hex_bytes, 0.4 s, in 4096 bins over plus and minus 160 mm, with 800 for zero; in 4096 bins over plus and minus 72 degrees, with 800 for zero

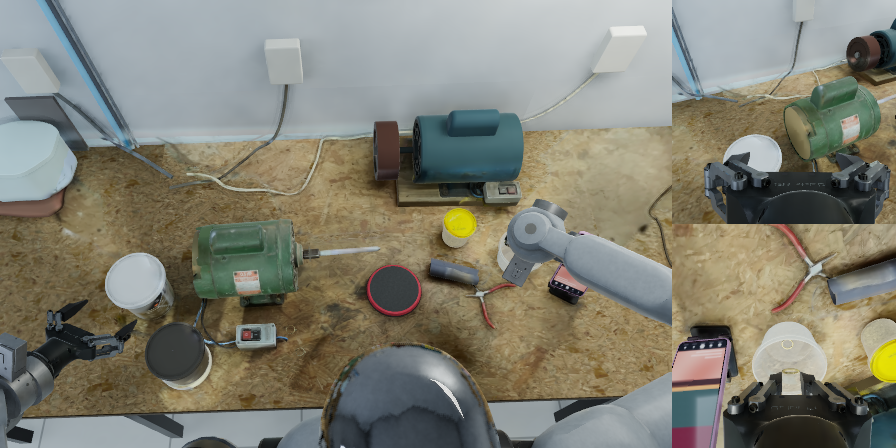R 396 1103 531, 23 91 36, -84 0 54, 21. L -420 930 332, 28 60 75, 93 1 -36, 102. Camera 1210, -2 88 48, 100 2 0

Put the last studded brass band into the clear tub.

7F37FA9227FC7FF7FFD16800800800800800800000
